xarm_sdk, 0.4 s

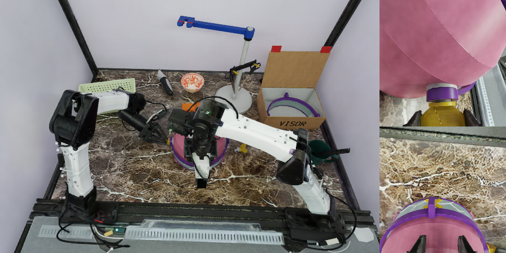R 142 18 164, -2 5 -100, -6 100 5, 33. L 256 150 95, -39 -82 -42, -72 -1 69, 42. Camera -198 36 863, 56 2 -83, 4 -100 0
right.set_servo_cartesian([142.2, 18.3, 164.1, 176.9, -0.7, -176.7])
right.set_gripper_position(310)
left.set_servo_cartesian([256.3, 149.6, 95.0, 121.0, -35.8, -44.8])
left.set_gripper_position(389)

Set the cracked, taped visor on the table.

right.set_servo_cartesian([143.0, 8.2, 155.8, 180.8, -0.3, -177.8])
right.set_gripper_position(296)
left.set_servo_cartesian([256.3, 149.6, 95.1, 120.9, -35.9, -44.8])
left.set_gripper_position(294)
